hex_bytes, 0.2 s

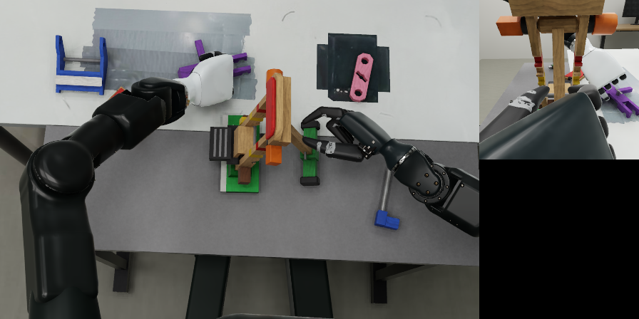R 110 981 320, -99 11 3, 3 2 100, 23, tips -12 73 196, -5 114 195, -15 81 136, -37 91 130, -58 103 126. L -60 1125 460, -8 97 24, 97 1 26, 13, tips 19 66 196, 27 134 186, 33 95 136, 54 101 128, 77 112 122. Camera 1140, 0 96 26, 100 0 0

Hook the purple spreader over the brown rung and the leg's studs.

800800800800800800AEC80080080080080080080080080080080080080080080083175D8117EE7FC805FFF800800800800800800800800800800800800800800800
